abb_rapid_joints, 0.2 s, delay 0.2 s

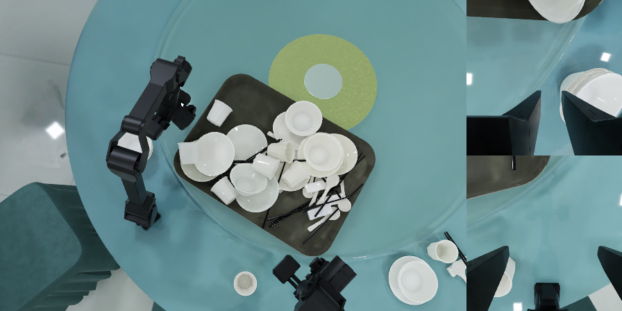R joints 0 69 66 -83 0 0, 189 -230 139, 8 0 -100, 0 -100 0, 82. L joints 28 107 87 -88 -9 102, 229 379 79, -36 -2 -93, -91 -24 35, 18. Camera 131 -35 1147, 17 18 -97, 71 -70 -1
T_ROB_R: MoveAbsJ [0.3,68.6,66.3,-83.3,0.0,-0.2], vmax, fine, tool0;
T_ROB_R: g_MoveTo 82.4;
T_ROB_L: MoveAbsJ [27.5,107.5,86.8,-88.4,-8.6,102.0], vmax, fine, tool0;
T_ROB_L: g_MoveTo 18.3;

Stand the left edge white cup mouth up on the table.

T_ROB_R: g_MoveTo 81.9;
T_ROB_L: MoveAbsJ [16.5,114.6,100.8,-87.1,-3.9,46.7], vmax, fine, tool0;
T_ROB_L: g_MoveTo 61.7;
